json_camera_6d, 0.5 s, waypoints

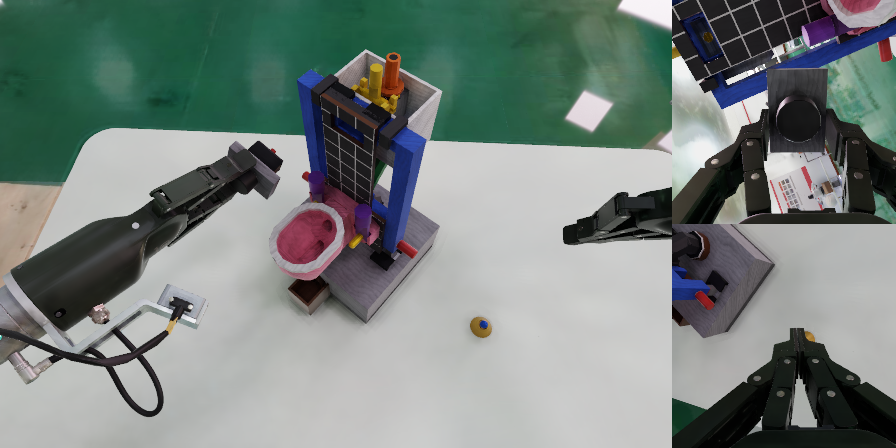R 275 12 474, -33 20 92, 94 18 30, 0. L -111 -62 483, 68 -56 47, -33 34 88, 44. Camera 651, -3 -49 -87
{"right": {"position": [0.275, 0.012, 0.474], "rotation": [0.102, -0.963, 0.248, 0.939, 0.175, 0.296], "gripper": 0.000}, "left": {"position": [-0.111, -0.062, 0.483], "rotation": [0.654, 0.755, -0.048, -0.325, 0.338, 0.883], "gripper": 0.044}}

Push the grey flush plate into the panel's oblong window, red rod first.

{"right": {"position": [0.275, 0.012, 0.474], "rotation": [0.102, -0.964, 0.248, 0.939, 0.175, 0.296], "gripper": 0.000}, "left": {"position": [-0.057, -0.053, 0.415], "rotation": [0.620, 0.675, -0.400, 0.050, 0.475, 0.879], "gripper": 0.032}}
